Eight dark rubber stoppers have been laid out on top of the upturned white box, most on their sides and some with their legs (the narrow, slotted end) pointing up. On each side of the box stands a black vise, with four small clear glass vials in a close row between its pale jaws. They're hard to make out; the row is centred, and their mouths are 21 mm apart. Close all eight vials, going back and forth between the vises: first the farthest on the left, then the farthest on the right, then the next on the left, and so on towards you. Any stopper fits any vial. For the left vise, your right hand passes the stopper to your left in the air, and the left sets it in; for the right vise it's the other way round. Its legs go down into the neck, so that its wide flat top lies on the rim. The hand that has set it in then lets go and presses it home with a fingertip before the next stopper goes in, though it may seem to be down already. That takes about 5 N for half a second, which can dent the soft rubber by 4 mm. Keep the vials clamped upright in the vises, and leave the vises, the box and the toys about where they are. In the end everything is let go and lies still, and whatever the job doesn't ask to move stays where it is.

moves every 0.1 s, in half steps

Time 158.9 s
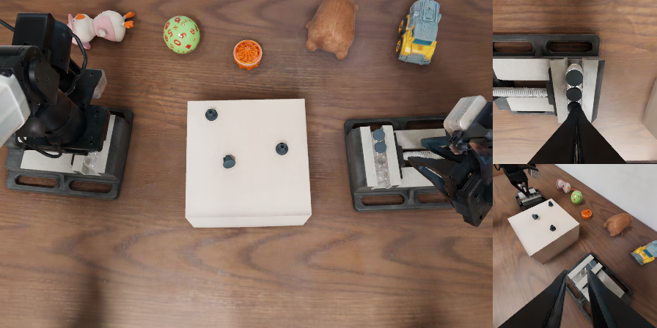C575 R551628290440563550565502576027 L438662301500600505600501490000

L499526476492500500500
L499526476492500500500
L499526476492500500500
L499526476492500500500
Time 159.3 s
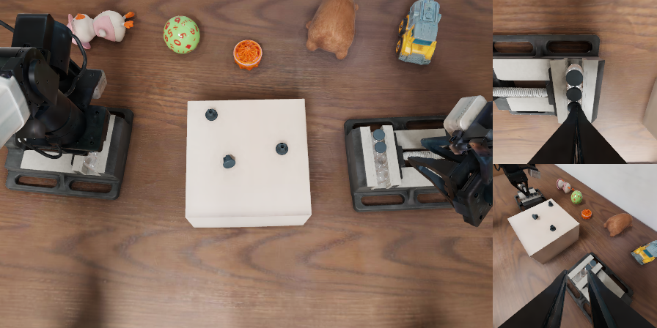C575 R551628290440563550565502576027 L438662301500600505600501490000

L499526476492500500500
L499526476492500500500
L499526476490500500500
L499526476490500502500
L499526476490500502500
L499516480490500500500
L499506486490500500500
L500476490492500500500
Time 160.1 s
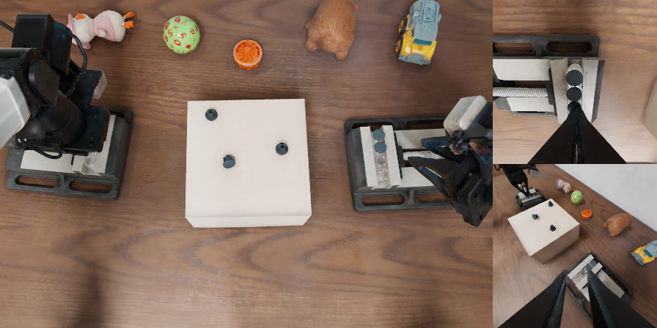C575 R551628290440563550565502576027 L438661301499600504600501490000

L502448496492500500500
L520416507498496498500
L537394520506492494500
L573406513502482490521
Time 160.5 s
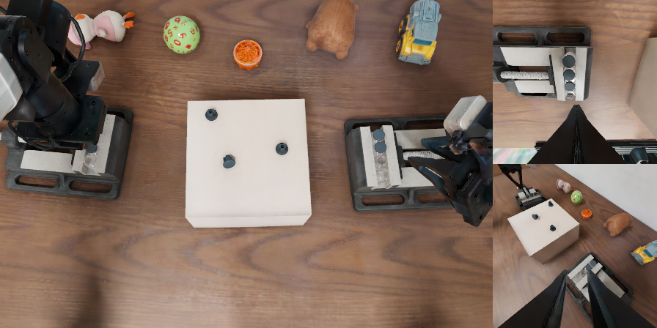C575 R551628290440563550565502576027 L441650299499600497600500492004

L600422508501474486521
L632450502493464482514
L650474497487456479500
L659488491479450479500
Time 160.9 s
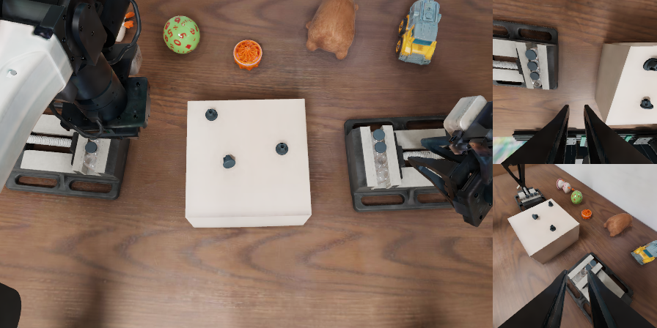C575 R551628290440563550565502576027 L462642298505600493600495504021

L659488489475446481500
L643490490477448485500
L629494490478452489500
L595502488482462491500
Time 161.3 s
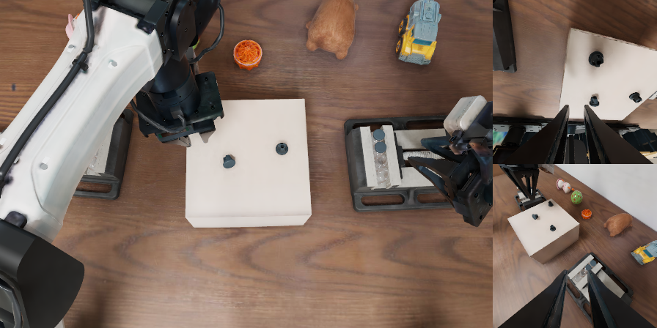C575 R551628290440563550565502576027 L485643296512598483597492525021

L569508489486470493500
L538506492490480496500
L522502499496486496500
L512498503498492494500
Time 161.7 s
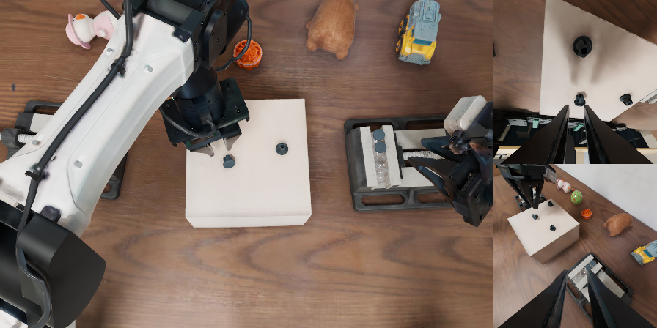C575 R551628290440563550565502576027 L490645294514597478594494534021

L508496502500494494500
L508496502500496494500
L506494500
L506494498
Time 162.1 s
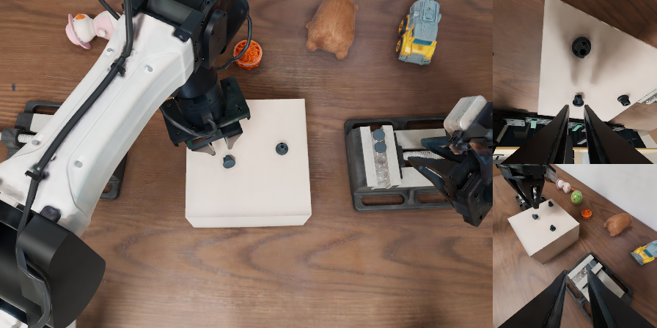C575 R551628290440563550565502576027 L491645295515597479593494535021

L506494498
L504496498
L502496500
hold
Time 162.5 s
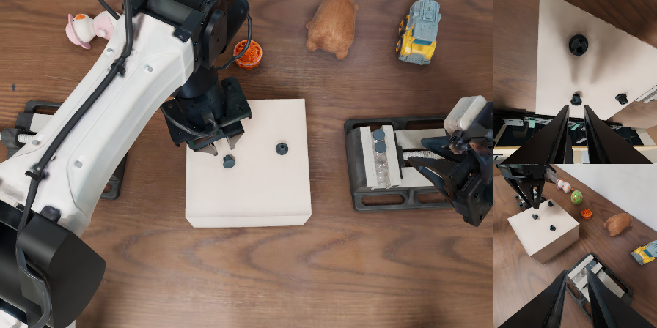C575 R551628290440563550565502576027 L492644295516596478593492535021

hold
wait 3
L498500500
L500504500
L500512498
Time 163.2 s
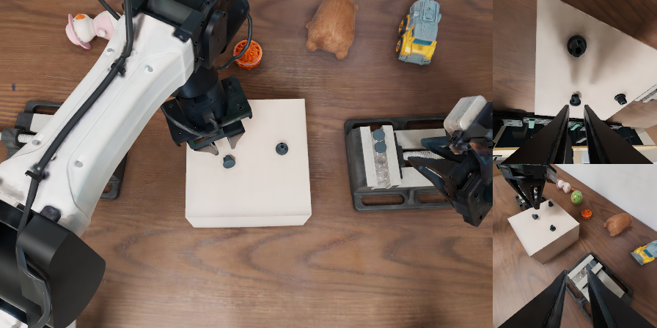C575 R551628290440563550565502576027 L492645295517596479593491535021

L500522496
L500526492
L502524490
L502516490
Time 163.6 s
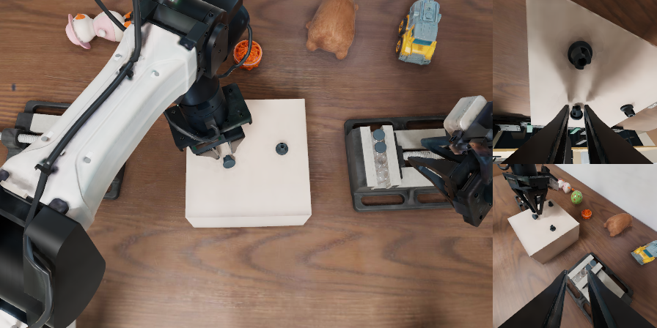C575 R551628290440563550565502576027 L492650295517596478593492536021

L502508492
L502500494
L502496494
L502496494
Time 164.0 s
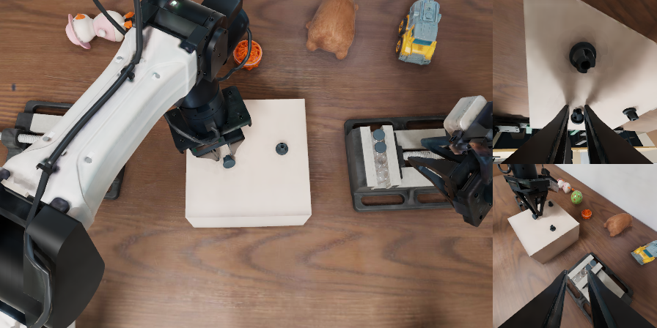C575 R551628290440563550565502576027 L492651295517596478593492536021

L500496494
L500496494
L500496494
L502496496
L502496498
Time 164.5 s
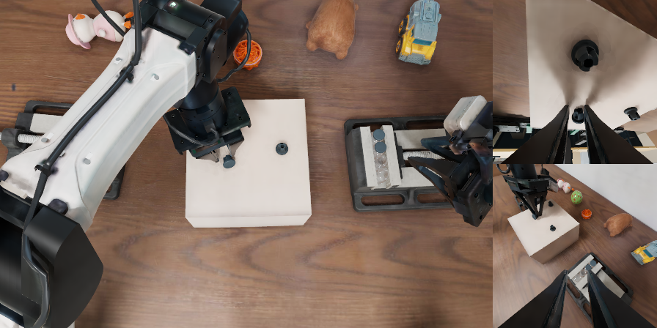C575 R551628290440563550565502576027 L492651294517596478593492536021

L502496498
hold
hold
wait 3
L500502500498500500495
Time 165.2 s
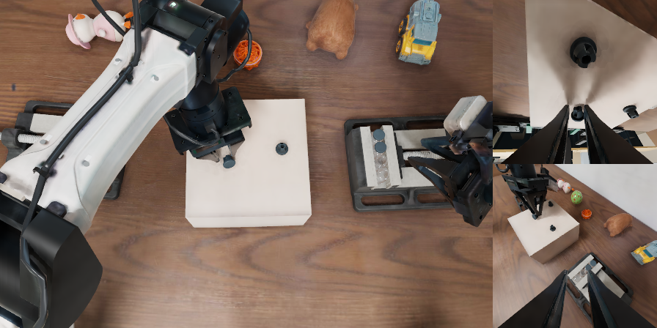C575 R551628290440563550565502576027 L492651294517596479593492536020

L500502500498500500495
L500500500498500500494
L500502502500500500494
L500502504500500500494
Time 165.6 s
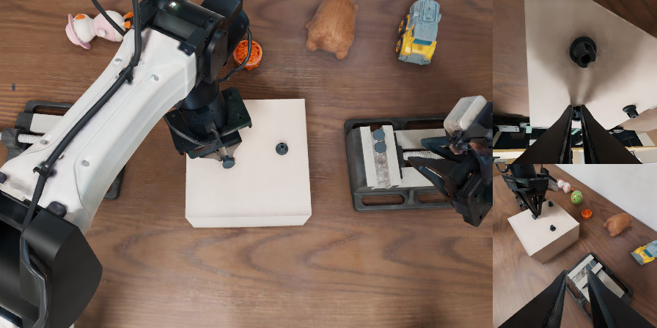C575 R551628290440563550565502576027 L492651294517596479593492536011

L500502502500500500495
L500502502500500500495
L500502502500500500495
L500500502500500500495
